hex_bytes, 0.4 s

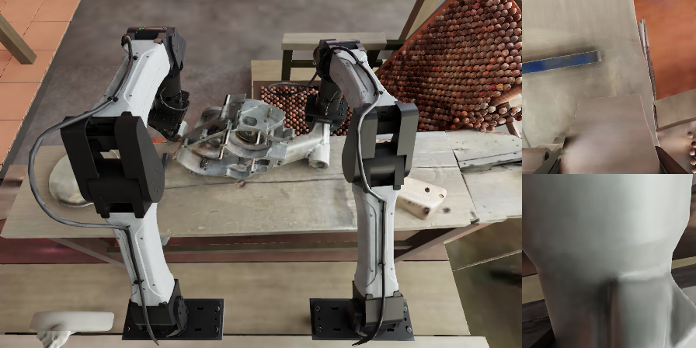R 158 660 482, 0 100 -2, 98 0 -20, 46. L -227 580 425, -21 98 -1, 18 5 98, 42. Camera 696, -1 89 46, 100 1 0

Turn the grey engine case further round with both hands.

8067FB84380F8267F824B80D8028057E38177DE4E3
